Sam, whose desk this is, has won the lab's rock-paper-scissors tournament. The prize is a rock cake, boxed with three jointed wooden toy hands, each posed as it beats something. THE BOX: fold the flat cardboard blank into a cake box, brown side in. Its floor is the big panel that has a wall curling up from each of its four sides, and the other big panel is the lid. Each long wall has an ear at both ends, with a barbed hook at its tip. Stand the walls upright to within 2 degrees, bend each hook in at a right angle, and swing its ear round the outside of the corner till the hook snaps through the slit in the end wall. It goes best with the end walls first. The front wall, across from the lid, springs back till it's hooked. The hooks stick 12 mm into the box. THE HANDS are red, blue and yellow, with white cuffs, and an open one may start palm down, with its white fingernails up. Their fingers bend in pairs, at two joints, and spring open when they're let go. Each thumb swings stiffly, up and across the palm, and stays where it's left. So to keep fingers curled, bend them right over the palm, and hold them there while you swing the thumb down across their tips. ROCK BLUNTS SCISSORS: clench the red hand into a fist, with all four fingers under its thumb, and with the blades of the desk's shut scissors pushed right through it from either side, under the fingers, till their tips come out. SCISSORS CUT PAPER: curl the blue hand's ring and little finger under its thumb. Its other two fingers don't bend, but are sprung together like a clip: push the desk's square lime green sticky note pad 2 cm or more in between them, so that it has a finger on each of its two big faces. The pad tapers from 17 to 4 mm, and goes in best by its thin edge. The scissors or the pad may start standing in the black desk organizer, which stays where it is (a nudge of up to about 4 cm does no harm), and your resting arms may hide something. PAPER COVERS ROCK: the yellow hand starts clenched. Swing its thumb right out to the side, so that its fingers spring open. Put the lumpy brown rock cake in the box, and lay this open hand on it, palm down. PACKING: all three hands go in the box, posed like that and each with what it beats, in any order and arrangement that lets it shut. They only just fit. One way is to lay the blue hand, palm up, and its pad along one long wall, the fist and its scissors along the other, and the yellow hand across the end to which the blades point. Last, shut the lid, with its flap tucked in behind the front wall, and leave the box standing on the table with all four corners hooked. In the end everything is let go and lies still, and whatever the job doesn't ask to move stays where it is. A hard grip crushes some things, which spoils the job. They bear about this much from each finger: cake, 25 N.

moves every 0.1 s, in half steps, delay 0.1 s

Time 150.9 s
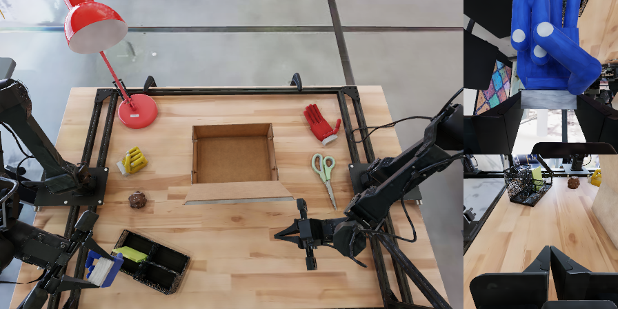C566 R532684270410544494495503600000 L439647248578552465539503592048

L497502501503504497490
hold
hold
hold
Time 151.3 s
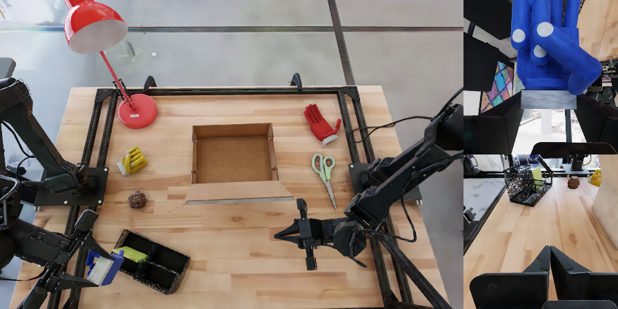C566 R532684270410544494495503600000 L438647248578552465541500591048

hold
L500520504500496496490
L500534509498490490490
L500536509499492493490
L500524504
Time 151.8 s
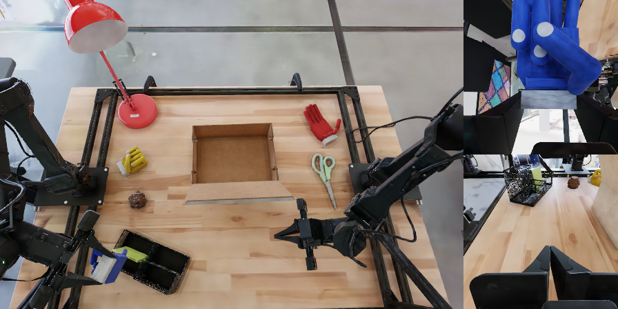C566 R532684270410544494495503600000 L438651249581549467539498592048

L499520502
L499520502
L499522502
L499522502
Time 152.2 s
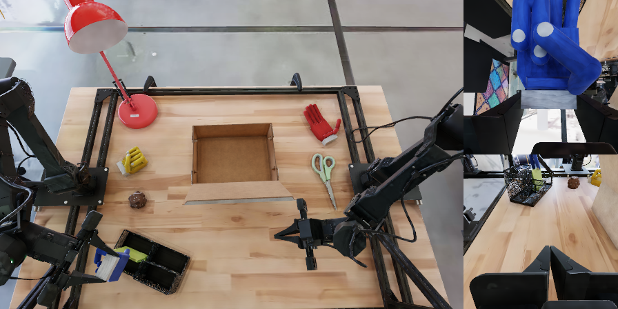C566 R532684270410544494495503600000 L438656250581548468538499593048

L499526502
L500526500
L499526502
L501524503
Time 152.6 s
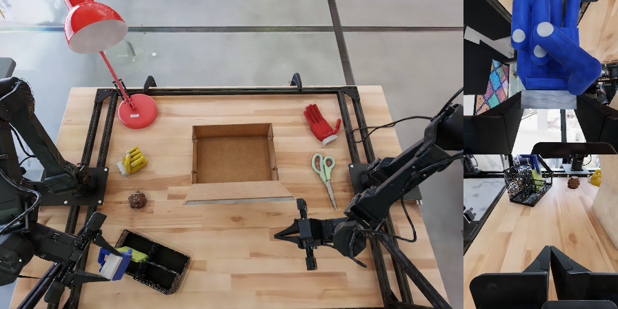C566 R532684270410544494495503600000 L438661250581548467538499593048

L501518503
L500514500
L500514500
L500512500
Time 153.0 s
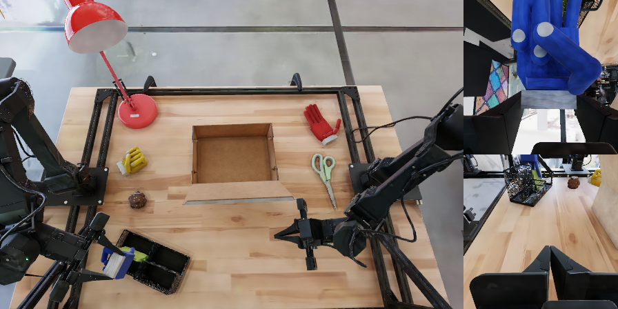C566 R532684270410544494495503600000 L438664251581548468538499593048

L500510500
L500510500
L499510502
L500510500
